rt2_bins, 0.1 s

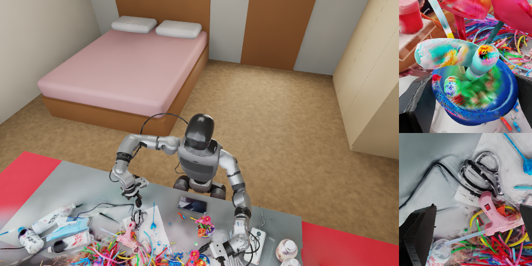R 248 -256 141, 5 -2 -100, 42 91 0, 79. L 434 135 206, 59 -73 -35, -77 -63 1, 69. Camera 664 195 1141, -67 -20 -71, -28 96 0

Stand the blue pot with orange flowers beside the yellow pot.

0 128 128 128 128 128 128 0 128 126 129 128 128 128 163
